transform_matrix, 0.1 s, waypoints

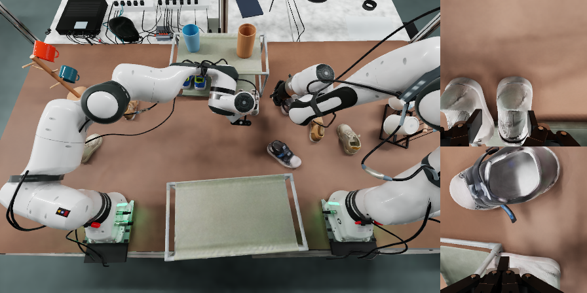R 538 -242 92, 38 24 -89, -92 15 -35, 0. L 506 -89 52, 49 -7 -87, 11 99 -2, 61. Camera -50 18 932, 35 1 -94, -1 -100 -1
right matrix: -0.047 -0.924 0.380 0.538 -0.958 0.149 0.244 -0.242 -0.282 -0.353 -0.892 0.092; gripper: 0.000
left matrix: -0.864 0.112 0.491 0.506 0.086 0.993 -0.075 -0.089 -0.496 -0.022 -0.868 0.052; gripper: 0.061

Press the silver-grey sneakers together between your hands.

right matrix: -0.456 -0.844 0.282 0.553 -0.792 0.529 0.303 -0.222 -0.405 -0.085 -0.910 0.042
left matrix: -0.868 0.104 0.486 0.526 0.040 0.989 -0.139 -0.050 -0.495 -0.101 -0.863 0.092; gripper: 0.021
